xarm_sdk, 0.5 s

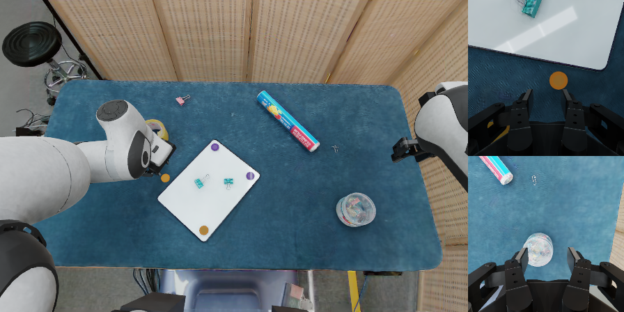R 513 -402 291, 0 0 -100, 13 -99 0, 50. L 499 274 59, -4 -7 -100, -92 40 1, 36. Camera 245 5 861, 37 3 -93, 10 -99 1
right.set_servo_cartesian([513.4, -401.6, 291.3, -179.9, 0.2, 7.3])
right.set_gripper_position(501)
left.set_servo_cartesian([498.8, 274.1, 59.4, 179.4, -4.8, -113.7])
left.set_gripper_position(363)

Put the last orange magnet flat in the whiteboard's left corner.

right.set_servo_cartesian([513.2, -401.5, 291.2, -179.9, 0.2, 7.3])
right.set_gripper_position(502)
left.set_servo_cartesian([480.7, 268.7, 52.6, 179.9, -0.4, -120.8])
left.set_gripper_position(362)
